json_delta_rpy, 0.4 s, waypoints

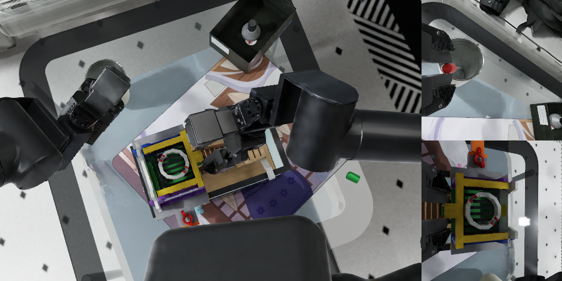R 312 -35 184, 0 50 -87, 100 0 0, 22. L 497 113 167, 53 -26 -81, -77 -55 -32, 15. Camera 130 16 1174, 20 -7 -98, -33 -94 0

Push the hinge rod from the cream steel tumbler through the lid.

{"right": {"position": {"x": -0.1, "y": 0.1, "z": 0.0}, "rotation": {"roll": 0.1, "pitch": 0.1, "yaw": 0.0}, "grip": 0.00}, "left": {"position": {"x": 0.1, "y": 0.5, "z": -8.8}, "rotation": {"roll": 0.1, "pitch": 0.0, "yaw": -0.1}, "grip": 0.00}}
